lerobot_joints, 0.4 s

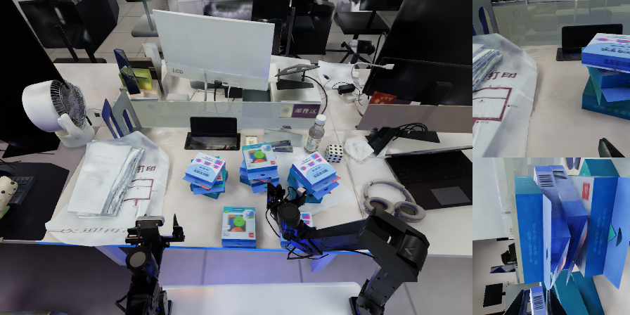R joints 49 99 34 55 35 97, 357 -48 133, 96 22 -17, -17 -2 -98, 14. L joints 4 1 1 -6 0 5, 244 313 142, 99 5 -15, 4 -100 -7, 88. Camera -99 62 858, 63 1 -77, -1 -100 -2
{"right_j1.pos": 49.4, "right_j2.pos": 98.7, "right_j3.pos": 33.8, "right_j4.pos": 54.8, "right_j5.pos": 35.3, "right_j6.pos": 96.9, "right_grip.pos": 16, "left_j1.pos": 3.7, "left_j2.pos": 1.4, "left_j3.pos": 0.6, "left_j4.pos": -5.8, "left_j5.pos": 0.2, "left_j6.pos": 4.6, "left_grip.pos": 100}

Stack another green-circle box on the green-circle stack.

{"right_j1.pos": 48.4, "right_j2.pos": 100.4, "right_j3.pos": 35.0, "right_j4.pos": 55.9, "right_j5.pos": 34.2, "right_j6.pos": 96.5, "right_grip.pos": 17, "left_j1.pos": 3.7, "left_j2.pos": 1.4, "left_j3.pos": 0.6, "left_j4.pos": -5.8, "left_j5.pos": 0.2, "left_j6.pos": 4.6, "left_grip.pos": 100}
